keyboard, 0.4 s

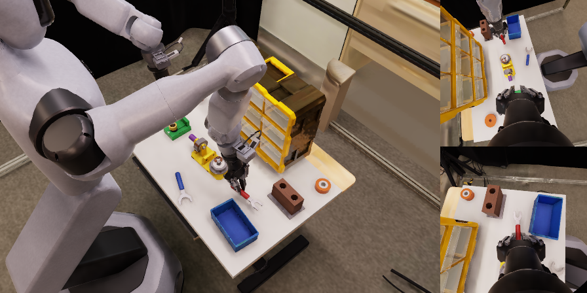R 70 1086 676, 19 97 -17, -68 1 -73, 18. L -164 944 920, 20 96 -21, -88 9 -46, 20. Camera 1128, 0 78 63, 100 0 0

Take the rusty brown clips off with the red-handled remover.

R> d1 f21 s2 k2 q1 l2 x18 L> a17 r5 w18 k3 q16 j2
